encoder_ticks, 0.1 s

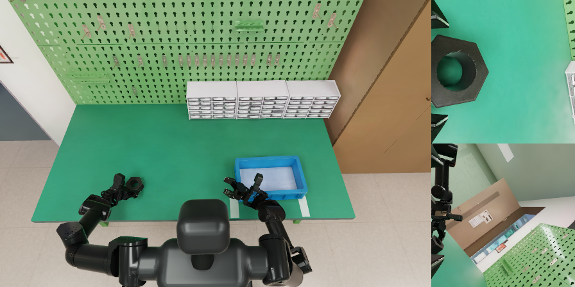R joints 3 -26 14 -98 -61 19 57, 413 -71 236, 28 90 32, 82 -5 -58, 107. L joints -26 67 -62 -70 61 0 -22, 500 436 29, 67 -38 -64, -49 -87 0, 107. Camera -161 -39 1403, 57 0 -82, -1 -100 0
2083,1750,2212,935,1352,2265,2697,107,1756,2810,1347,1246,2737,2044,1803,107

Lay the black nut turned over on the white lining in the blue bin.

2083,1750,2212,935,1352,2265,2697,107,1748,2790,1346,1268,2728,2045,1797,107
